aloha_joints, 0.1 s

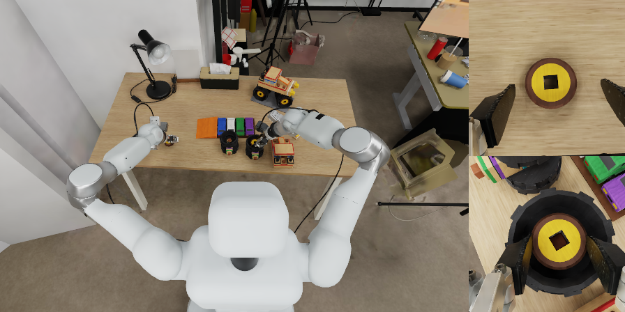R joints 56 65 -115 77 99 -20 -31, 623 -64 88, 23 45 -86, 89 -46 0, 51. L joints -37 -35 89 -78 -120 33 -21, 668 383 31, 50 0 -86, 0 -100 1, 76. Camera -171 20 1177, 55 2 -84, 2 -100 -1
[-0.649, -0.618, 1.556, -1.361, -2.094, 0.584, -0.374, 0.76, 0.975, 1.131, -2.014, 1.336, 1.732, -0.342, -0.546, 0.51]

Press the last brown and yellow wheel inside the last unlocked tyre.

[-0.629, -0.636, 1.558, -1.328, -2.090, 0.572, -0.359, 0.38, 0.973, 1.129, -2.016, 1.339, 1.731, -0.341, -0.544, 0.37]
